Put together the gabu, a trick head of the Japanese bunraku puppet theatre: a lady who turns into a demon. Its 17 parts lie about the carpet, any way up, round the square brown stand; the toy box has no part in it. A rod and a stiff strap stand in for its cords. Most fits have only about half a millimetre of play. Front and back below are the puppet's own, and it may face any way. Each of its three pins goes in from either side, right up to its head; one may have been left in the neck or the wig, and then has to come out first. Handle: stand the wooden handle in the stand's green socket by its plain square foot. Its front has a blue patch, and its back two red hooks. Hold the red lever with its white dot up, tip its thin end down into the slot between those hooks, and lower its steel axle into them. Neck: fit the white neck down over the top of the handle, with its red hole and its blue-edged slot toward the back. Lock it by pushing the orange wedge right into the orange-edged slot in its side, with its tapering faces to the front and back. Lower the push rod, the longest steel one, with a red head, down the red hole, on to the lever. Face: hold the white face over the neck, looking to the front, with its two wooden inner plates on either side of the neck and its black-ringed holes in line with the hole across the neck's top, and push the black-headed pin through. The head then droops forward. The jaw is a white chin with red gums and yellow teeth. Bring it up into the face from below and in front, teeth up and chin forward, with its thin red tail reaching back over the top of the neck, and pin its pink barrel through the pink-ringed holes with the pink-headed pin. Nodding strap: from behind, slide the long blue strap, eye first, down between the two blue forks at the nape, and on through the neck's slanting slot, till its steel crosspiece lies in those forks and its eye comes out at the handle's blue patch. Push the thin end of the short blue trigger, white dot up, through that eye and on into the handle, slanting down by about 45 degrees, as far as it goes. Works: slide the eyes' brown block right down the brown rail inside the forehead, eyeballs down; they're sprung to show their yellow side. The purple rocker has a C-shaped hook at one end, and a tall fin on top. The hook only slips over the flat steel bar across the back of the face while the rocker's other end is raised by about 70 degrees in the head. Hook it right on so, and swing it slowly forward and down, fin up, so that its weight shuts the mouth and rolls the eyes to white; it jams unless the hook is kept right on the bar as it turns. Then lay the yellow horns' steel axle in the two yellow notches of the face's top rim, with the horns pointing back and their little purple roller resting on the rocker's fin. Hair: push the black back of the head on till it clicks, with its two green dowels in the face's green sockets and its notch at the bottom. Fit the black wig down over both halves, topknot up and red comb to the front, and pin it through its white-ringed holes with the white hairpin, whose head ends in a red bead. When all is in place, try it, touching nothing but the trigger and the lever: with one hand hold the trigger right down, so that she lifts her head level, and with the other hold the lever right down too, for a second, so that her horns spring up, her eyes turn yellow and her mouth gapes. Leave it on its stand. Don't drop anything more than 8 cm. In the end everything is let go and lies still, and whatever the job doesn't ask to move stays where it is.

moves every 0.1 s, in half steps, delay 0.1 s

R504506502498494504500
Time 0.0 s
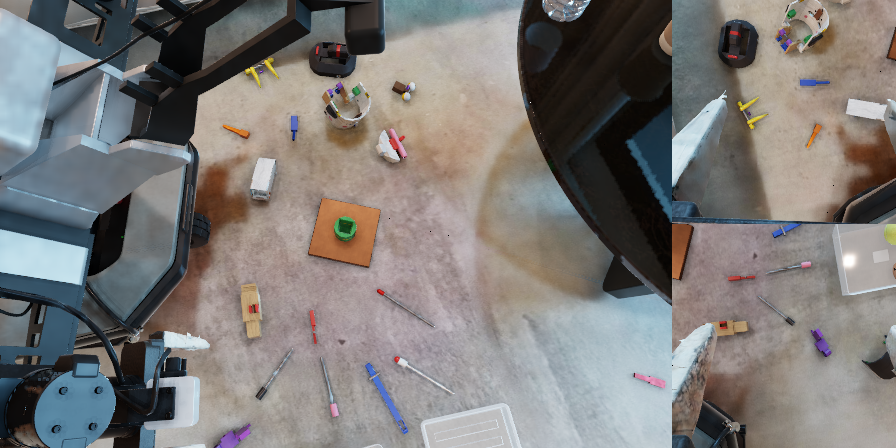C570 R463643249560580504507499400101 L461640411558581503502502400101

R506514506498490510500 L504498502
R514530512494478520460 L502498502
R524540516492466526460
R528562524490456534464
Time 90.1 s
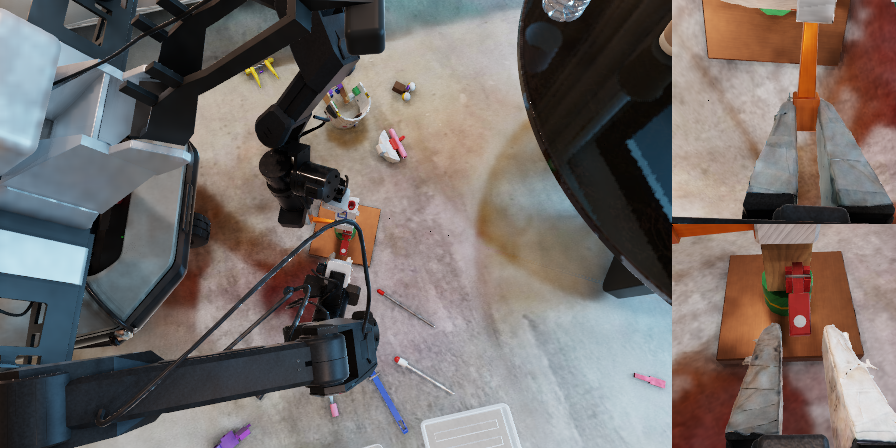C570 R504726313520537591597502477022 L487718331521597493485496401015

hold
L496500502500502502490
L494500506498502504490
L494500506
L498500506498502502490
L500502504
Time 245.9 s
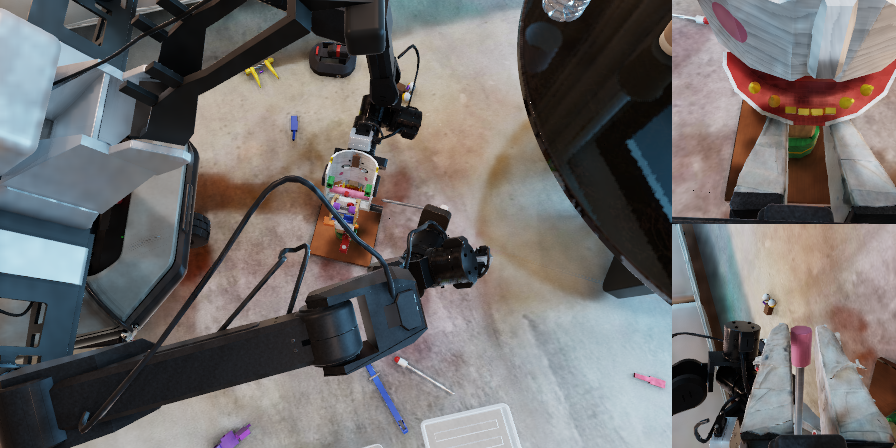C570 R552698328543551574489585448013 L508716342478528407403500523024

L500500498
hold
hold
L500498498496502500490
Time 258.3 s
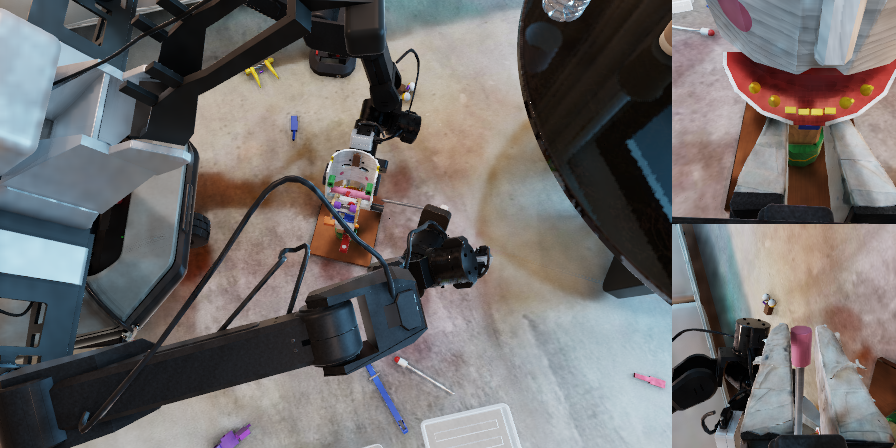C570 R552698328543551574489585448013 L509716341478522405403500523024

L498494494
L498492494
L500490494
L500488496502500498490
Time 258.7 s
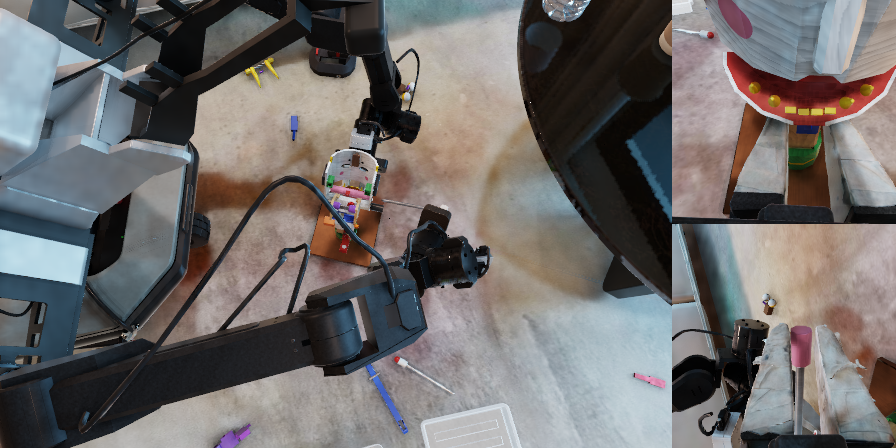C570 R552698328543551574489585448013 L509715341478522405403499523024

L502488498504500498490
L502488498
L500496498
hold
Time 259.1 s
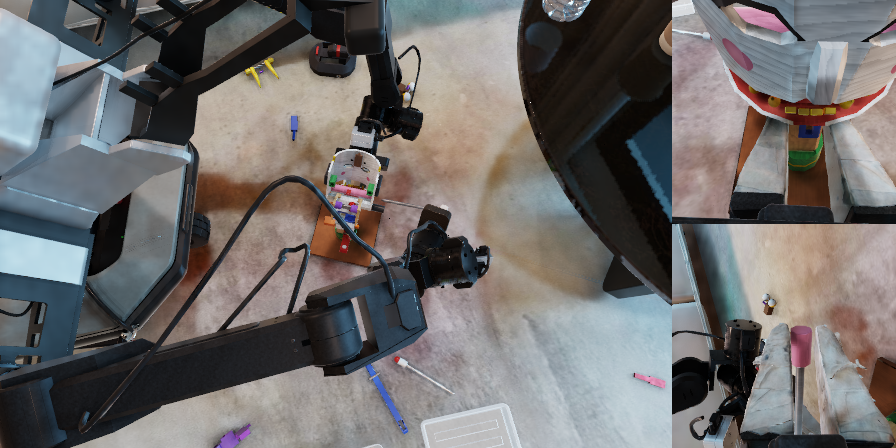C570 R552698328543551574489585448013 L509713341478523405403500522024

hold
hold
hold
L496502498
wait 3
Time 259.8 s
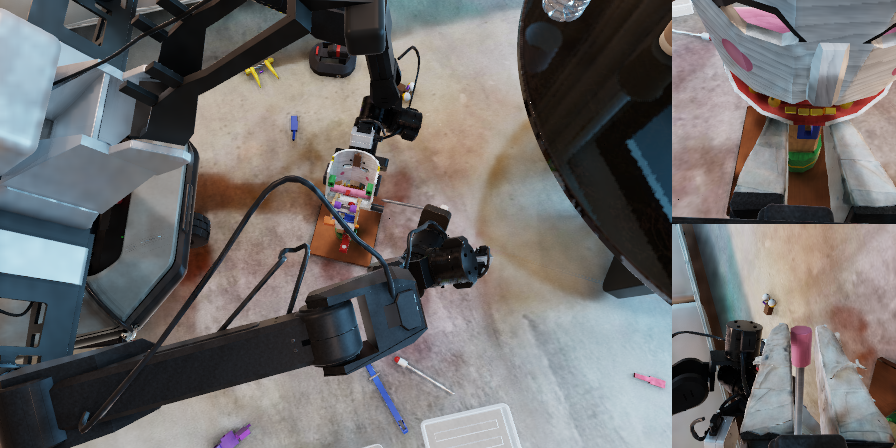C570 R552698328543551574489585448013 L509713341478523405403500523024

hold
L502496502506502498490
L502492504512502498490
L504482504512502496490
L504480502512500496490
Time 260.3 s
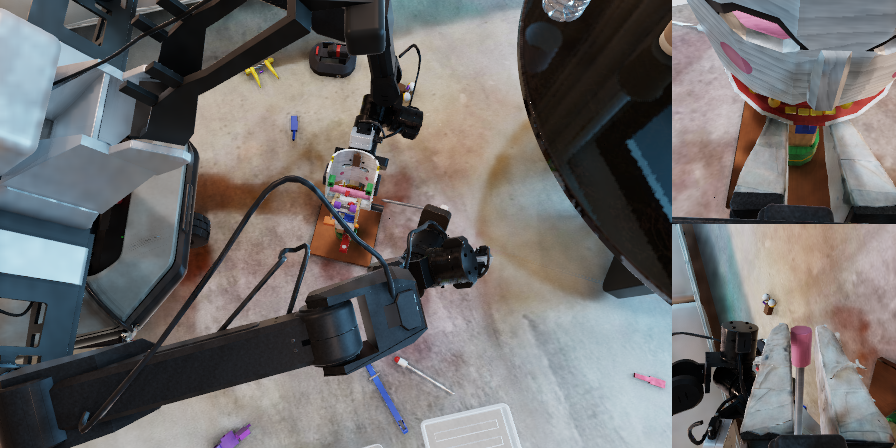C570 R552698328543551574489585448013 L509713341477529407403500524024

L502484500514500496490
L500486500512500496490
L500488500506500498490
L500494500
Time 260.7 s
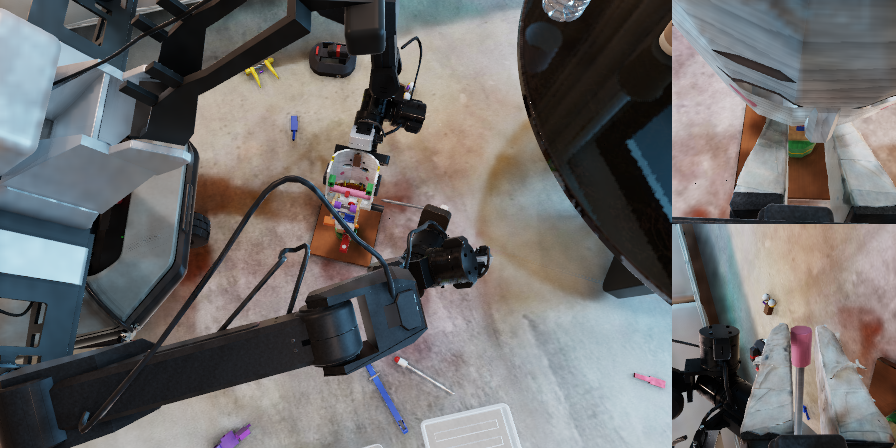C570 R552698328543551574489585448013 L509710341478537410403500524024

hold
hold
hold
R498498498500502500490
R496496496500506500490
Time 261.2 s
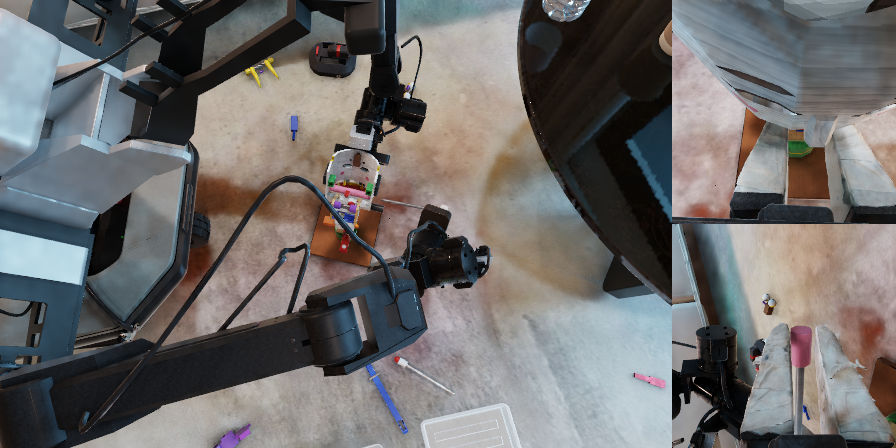C570 R551698328543551574489585448013 L509710341478537410403500524024

R494496496
R490498500500504500490
R492498500
R494498502
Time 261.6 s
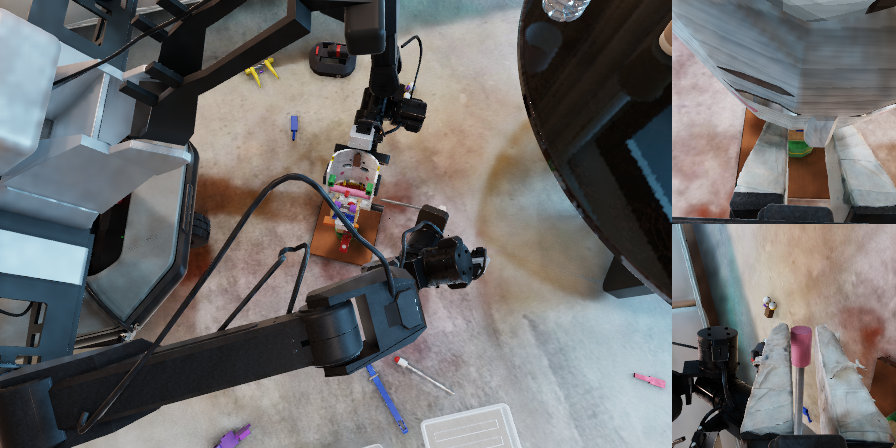C570 R550698328545551573488585448013 L509710341478537410403500524024

hold
hold
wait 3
R494500502
R488502502
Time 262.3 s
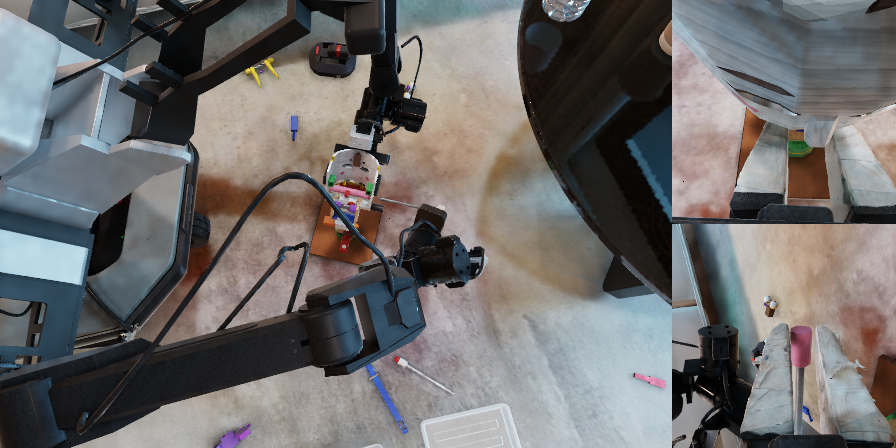C570 R550697328546551573488585448013 L509710341478537410403500524024

R488502504
R490502502
R494500502
hold
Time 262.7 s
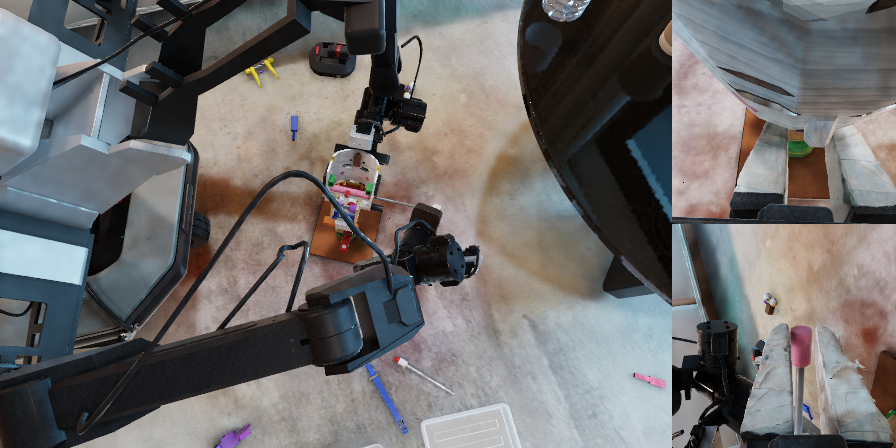C570 R548698328546551573488585448013 L509710341478537410403500524024

hold
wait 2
R496502500
R492500502
R486500502
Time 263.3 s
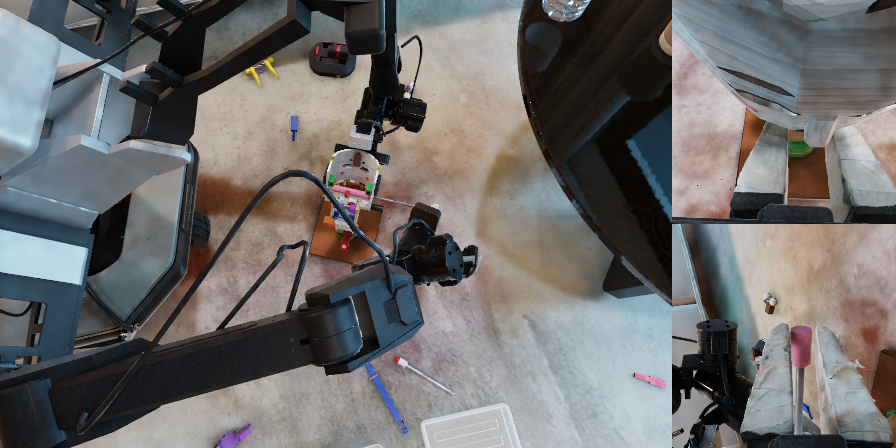C570 R547698328546551573488585448013 L509710341478537410403500524024

R486500504
R484502504
R480502504
R486502504
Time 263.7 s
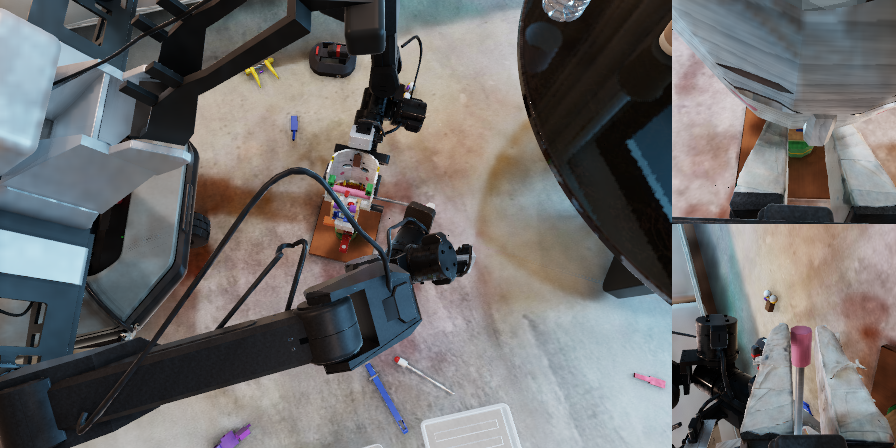C570 R544698329546551573488585448013 L509710341478537410403500524024

R494502502
hold
hold
R496502498500502500509
R492504498
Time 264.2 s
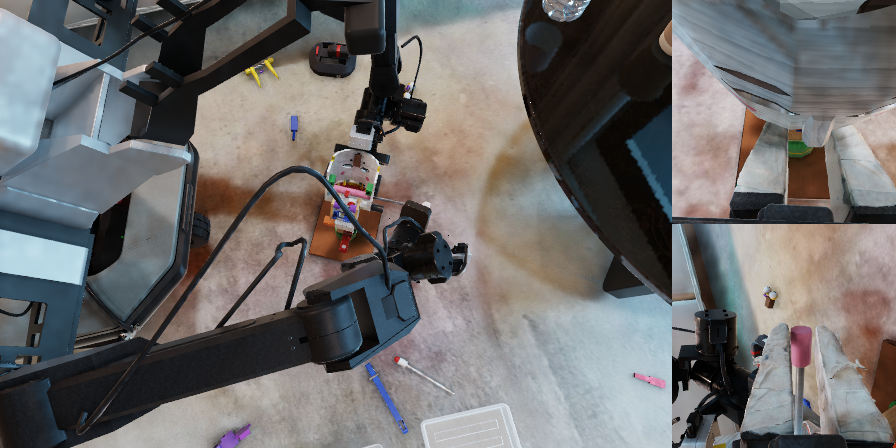C570 R544698329546551573488585448013 L509710341478537410403500524024

R484504502
R480502504498500500500
R476502506
R476502506
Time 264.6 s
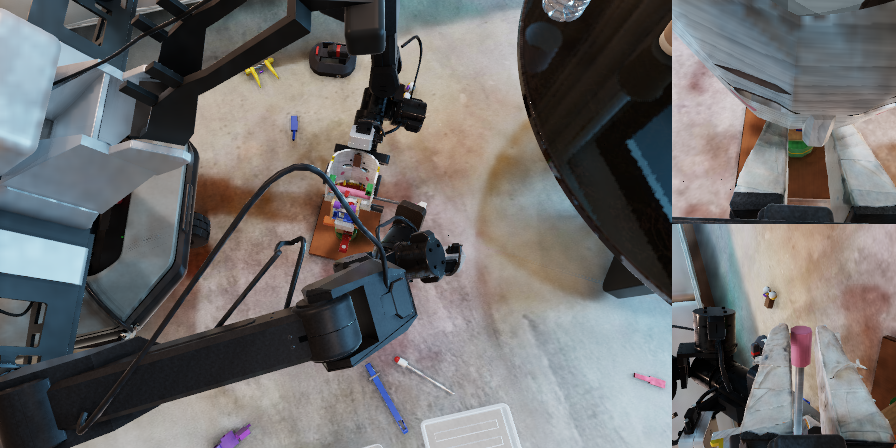C570 R541698330547551572487585448013 L509710341478538410403500524024

R478502506
R480502504
R488502502
R494502502
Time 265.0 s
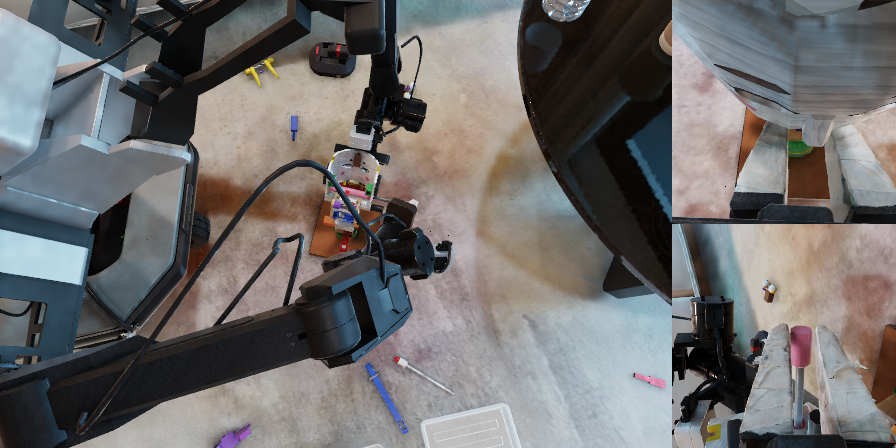C570 R537698330547551572487585448013 L509710341478538410403500524024

hold
hold
R492502500
R486502502500502500500
R480504504
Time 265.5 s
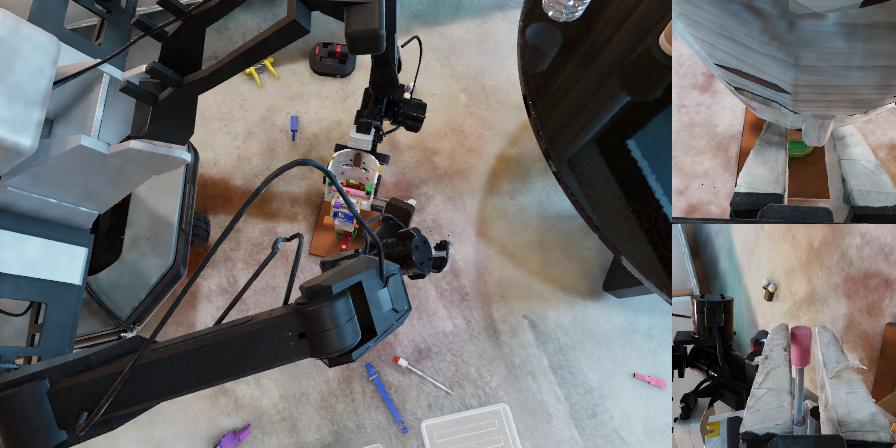C570 R537698330548551572487585448013 L509710341478538410403500524024

R474504508
R470504510
R468502512
R464504516500494504500
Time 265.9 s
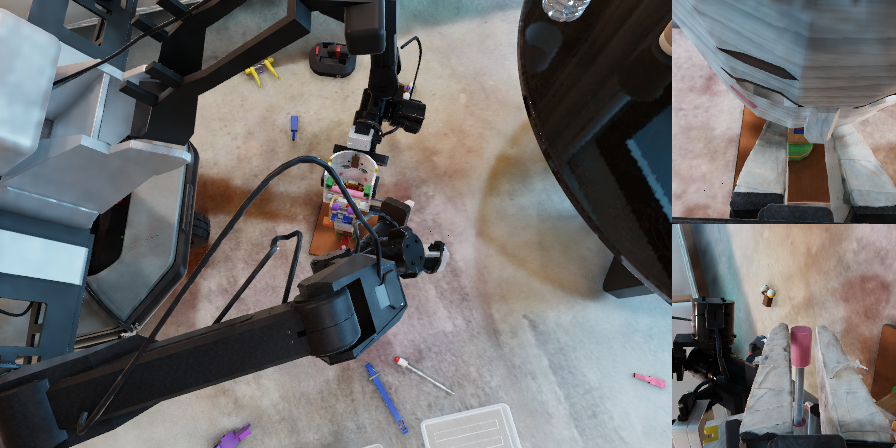C570 R536697330551551569488584447013 L508710341477537410403500524024

R458504518502494504500 L502502502
R462506518502494506500 L504502502
R478506512502496504500
R494502504
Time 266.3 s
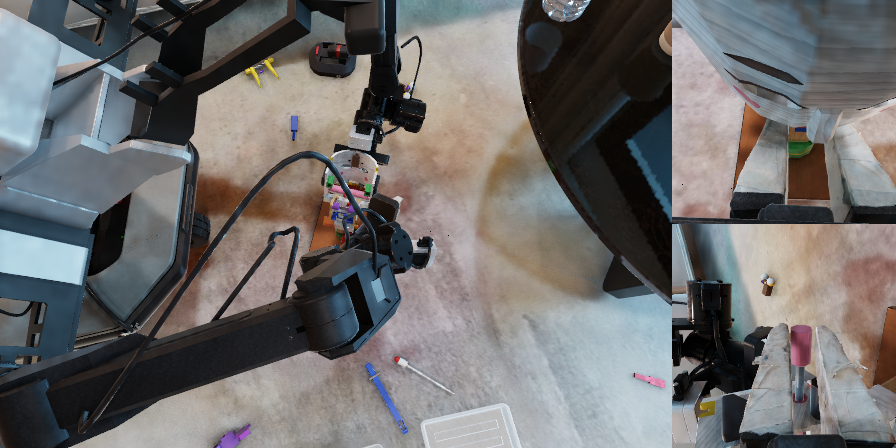C570 R531698332549551571487584448013 L509710341478538410403500523024

R496502502
R496502502
R496502502
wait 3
R500500500498500498490
R504498498
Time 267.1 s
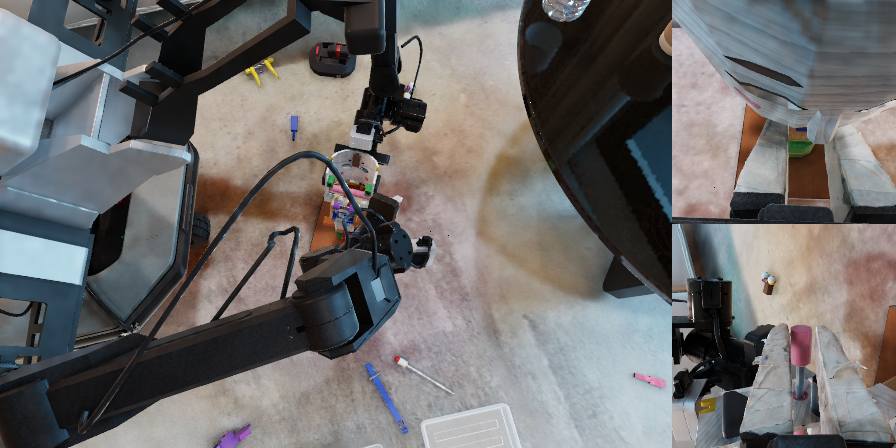C570 R531698332549551571487584448013 L509710341478538410403499523024

R504498498498502498507
R502500498498502498507
R502500500498502498505
hold
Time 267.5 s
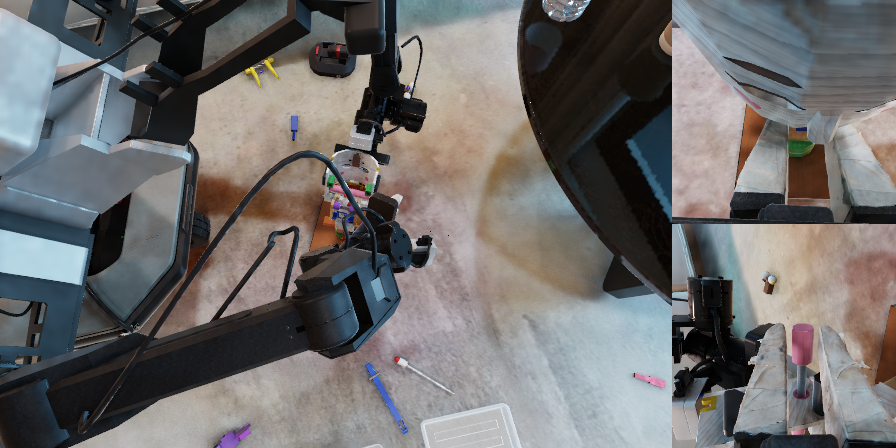C570 R530697332549551571487584448017 L509710341478538410403500523024

hold
hold
R516498496502500500500
R530496494
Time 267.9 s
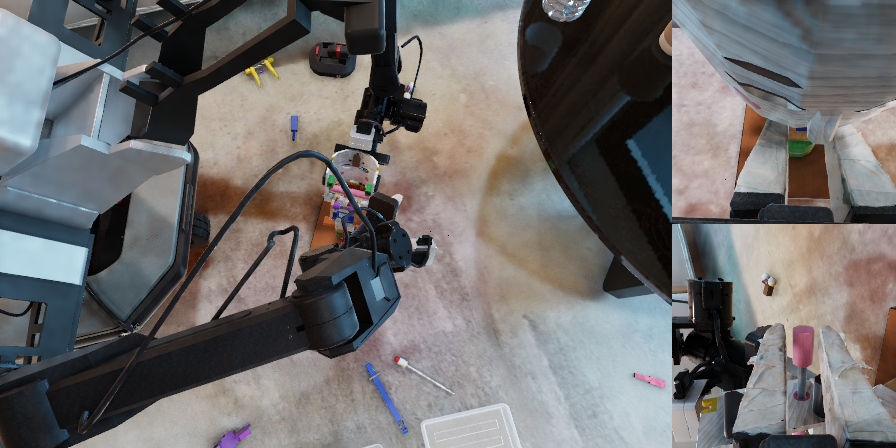C570 R530697332549551571487584447018 L509710341478538410403500523024

R532496492496494498500
R528498490490488496500
R520496494488484496500
R516496494488482496500
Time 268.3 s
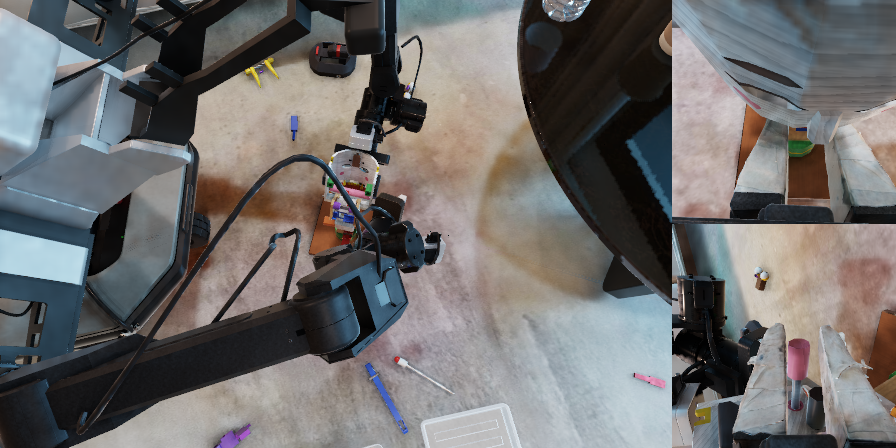C570 R533698332543555572493581442018 L509710341478538410403500523024

R512496496486482498500
R514498494484482498500
R514494496486480496500
R514494496486480496500
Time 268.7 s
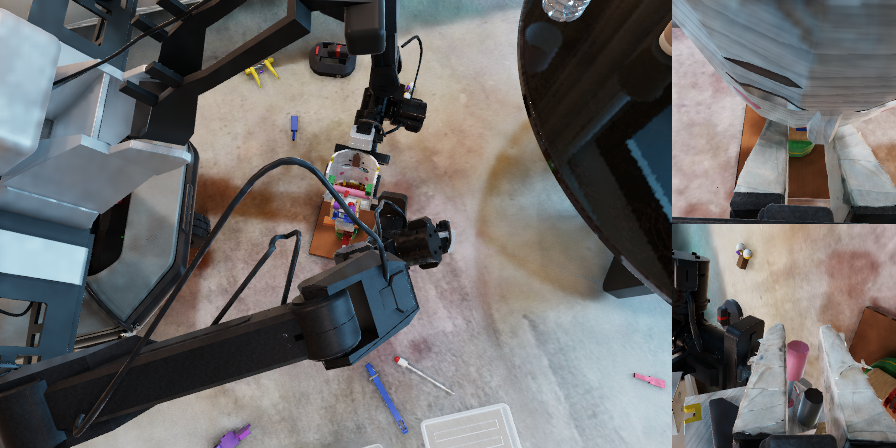C570 R533698333532562572504575434018 L509710341478538410403500523024

R512496496484482498500
R512496496484482496500
R510498498486480496500
R508500500486480498500
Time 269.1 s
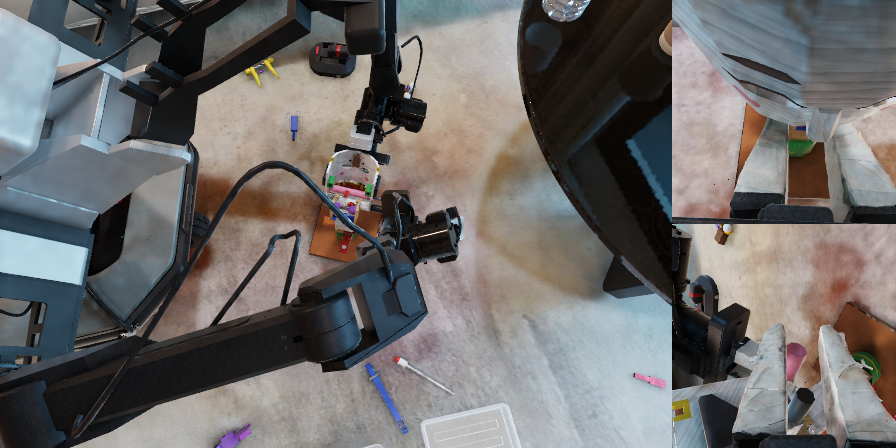C570 R534699332522569569516567427018 L509710341478538410403499524024

R508498500488484498500
R506496504492488500500
R504498502496496500489
R504500500500500500489
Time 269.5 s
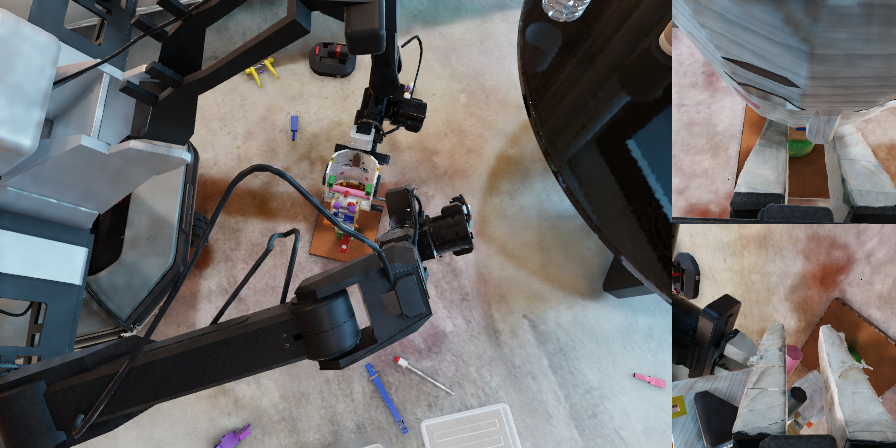C570 R535698332517573566523562425011 L509710341478538410403499524024

hold
hold
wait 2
R492498502
R480500504
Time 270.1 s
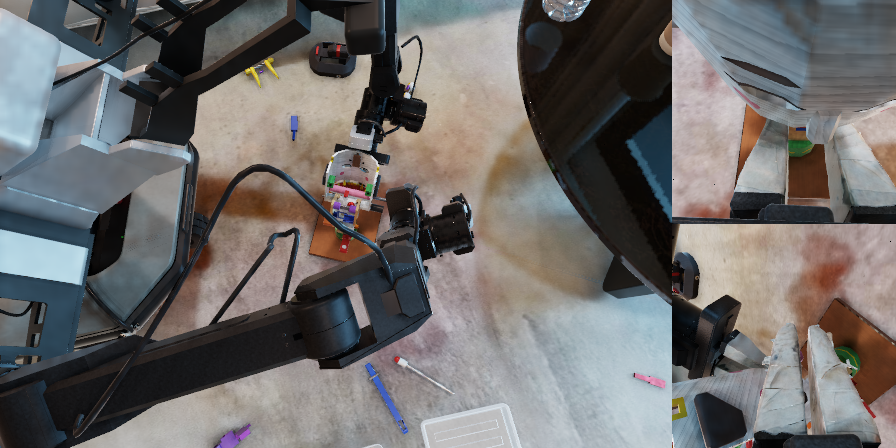C570 R535698332518573566523562425004 L509710341478538410403499524024

R474500504
R474498506
R484496504
R492498502
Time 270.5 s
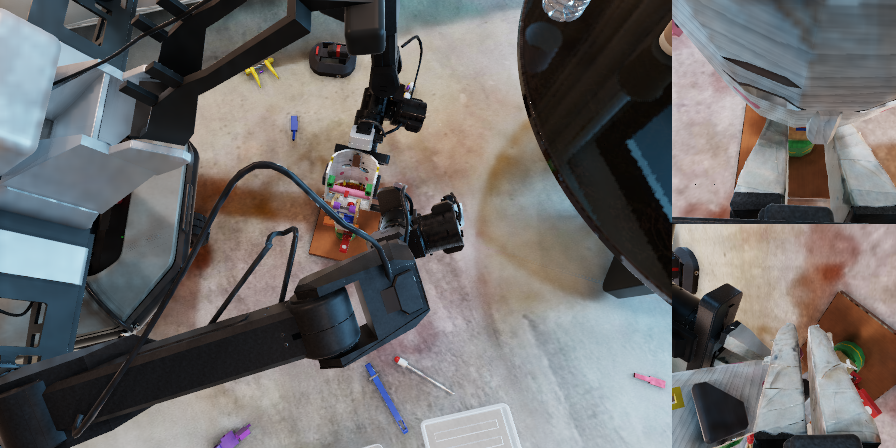C570 R531699333517573566524562425004 L509710341478538410403499524024

hold
hold
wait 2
R490498502
R480498504500502502500
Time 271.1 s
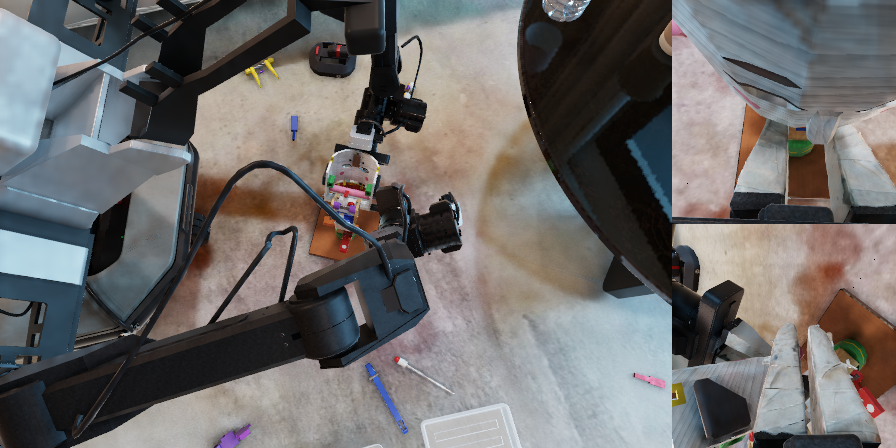C570 R530699333518573566523562425004 L509710341478538410403499524024

R478498506
R478500506
R488500504
R490500504
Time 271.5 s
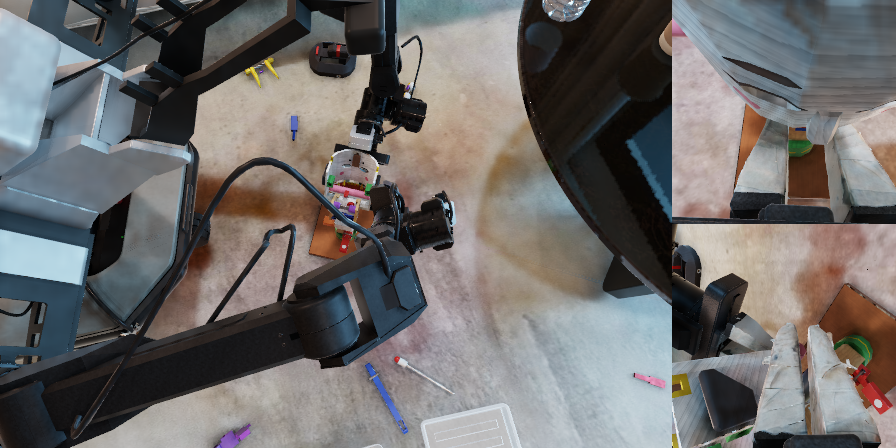C570 R528698334519573566523562425004 L509710341478538410403499524024

R494500502
R494500502
R494500502
R494500502
R496500502
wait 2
R506502500 L498500500
R514502498500498500500 L498502498
R508504496 L500500498
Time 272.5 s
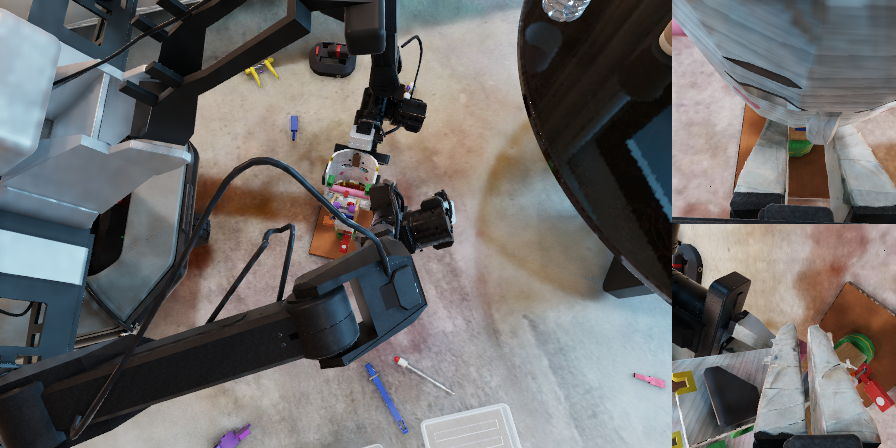C570 R528698334517573566522562425004 L509710341478538410403499524024

R502504496500502498500 L500498500
R494504498 L500498502
R492502498 L500500502
R496500498 L500502500
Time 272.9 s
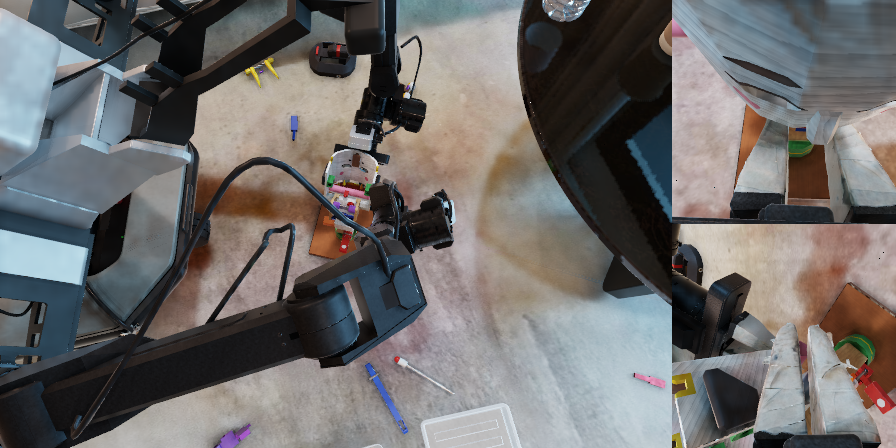C570 R528698334518573566523562425004 L509710341478538410403499523024

L498502498
hold
L500496498
L500498500
L500500502
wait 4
R512500498
R522500496
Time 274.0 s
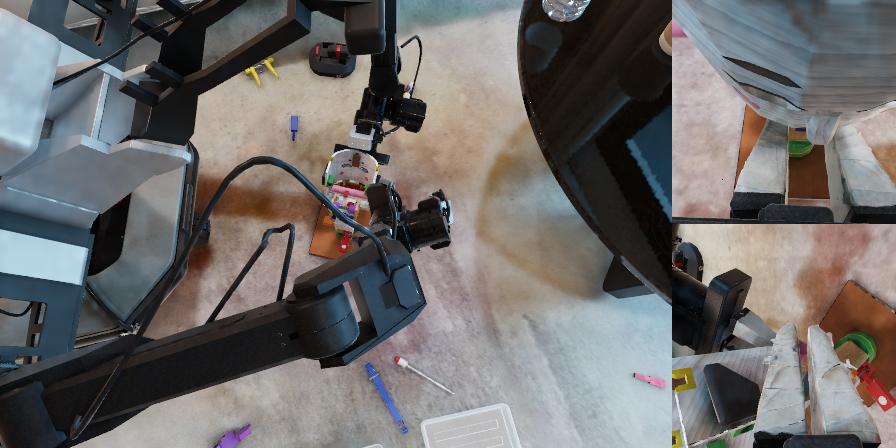C570 R527698334518573566523562425004 L509710341478538410403500523024

R518500496
R512500496
R504500498
hold
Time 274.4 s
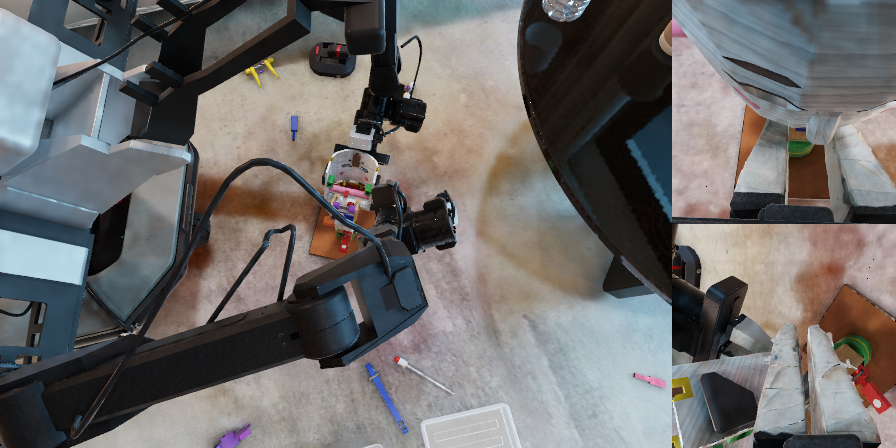C570 R529698333518573565522562425004 L509710341478538410403500523024

hold
hold
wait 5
L500500500498500500514
L500500500498500500507
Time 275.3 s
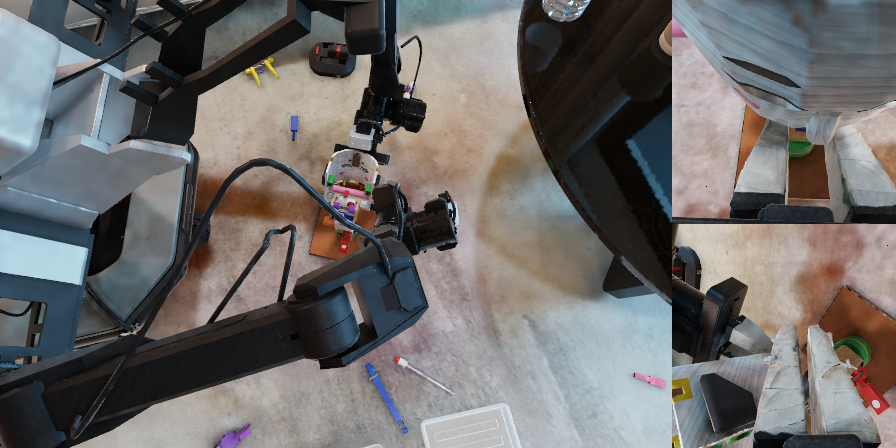C570 R529698333518573566522562425004 L509710341478537410403500523025

hold
hold
hold
hold
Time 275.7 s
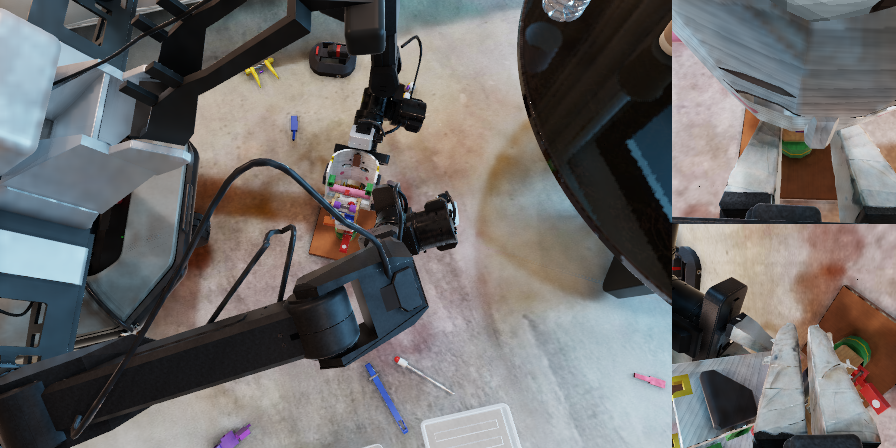C570 R529698333518573566522562425004 L509710341478537410403500524030

L504494516
L506488530
L510486540
L516482542
L510488526
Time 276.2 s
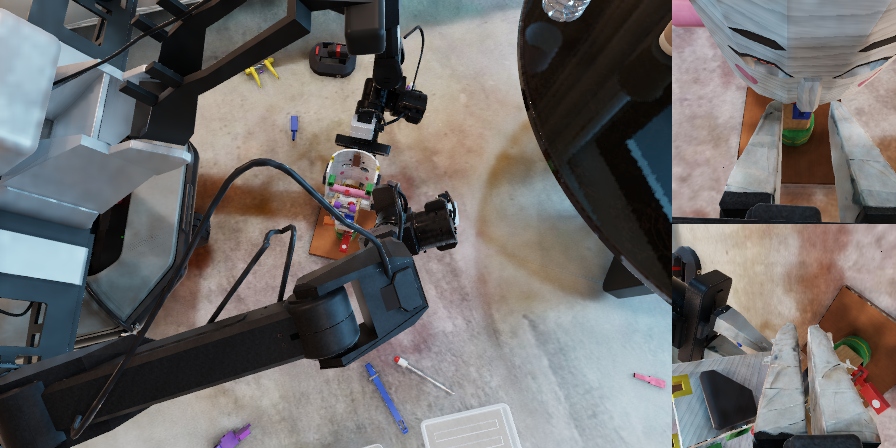C570 R529698333518573566522562425004 L510708348477537410403499524030

L506496510
hold
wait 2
R502490488500498500500
R504478476
